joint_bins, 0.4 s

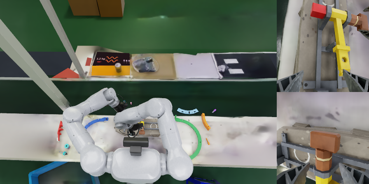R joints 16 -104 -42 -92 15 3 73, 301 -2 114, 11 -45 -89, 0 89 -45, 37. L joints 2 -49 25 -76 -53 23 -64, 391 110 123, -27 -48 -83, -94 -4 33, 52. Camera -124 -32 1317, 53 4 -85, 3 -100 -2

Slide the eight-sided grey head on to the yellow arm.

137 142 134 112 126 130 118 117 124 141 132 115 129 140 132 160
